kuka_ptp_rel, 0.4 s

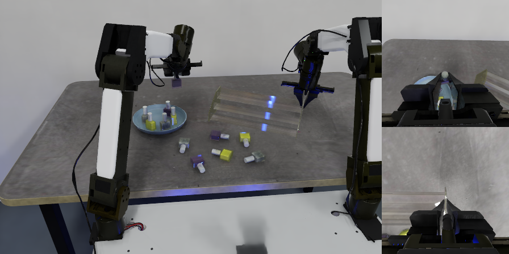R joints 1 111 91 -58 5 27, 417 -314 80, 17 -8 -98, -46 -89 0, 4. L joints -26 114 96 -23 -21 -17, 527 123 172, 77 2 -64, 3 -100 0, 15. Camera -478 156 581, 84 -7 -53, -9 -100 -1

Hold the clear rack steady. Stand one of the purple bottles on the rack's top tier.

R: GRIP(0.0)
L: PTP_REL {A1 -2.38, A2 3.46, A3 6.19, A4 -1.45, A5 5.46, A6 4.99}
L: GRIP(0.0)
